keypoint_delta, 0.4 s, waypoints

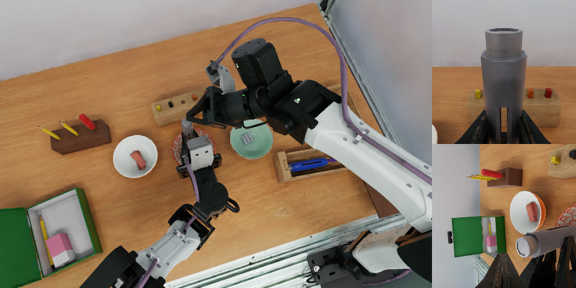R -49 521 228, -83 55 6, 55 81 18, 0. L -62 618 221, -32 3 95, 95 2 32, 23. Camera 759, 0 95 31, 100 0 0

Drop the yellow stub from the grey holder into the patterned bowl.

R494514501499499500499499500 L497505499495498498515500507
